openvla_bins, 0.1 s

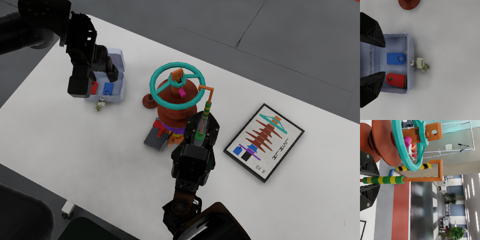R 59 -8 808, 24 -75 61, 96 26 -7, 12. L -233 -123 1045, 1 29 96, -100 -6 3, 44. Camera 954, 0 -46 -89

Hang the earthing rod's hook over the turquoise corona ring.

128 128 127 128 128 128 0 128 128 128 128 128 128 119
